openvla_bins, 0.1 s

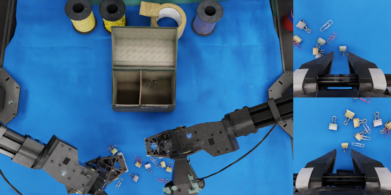R 70 132 729, -2 23 97, -99 11 -5, 26. L -123 203 713, -2 22 98, -93 35 -10, 26. Camera 781, 2 -23 -97

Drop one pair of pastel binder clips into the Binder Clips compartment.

128 128 128 128 128 128 115 128 128 128 128 128 128 108
